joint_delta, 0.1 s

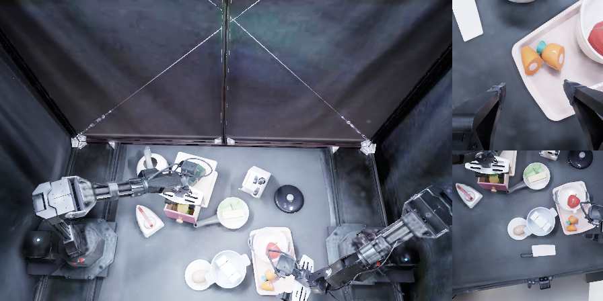R joints 33 -19 57 -34 30 84, -111 -197 79, 1 49 -87, 91 -36 -20, 67. L joints 25 8 23 1 56 -52, 149 138 72, 2 -4 -100, 26 97 -3, 49. Camera -220 1 1242, 45 -1 -89, 2 -100 2

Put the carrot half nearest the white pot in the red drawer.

R485504492540500433500 L498489493502515496501
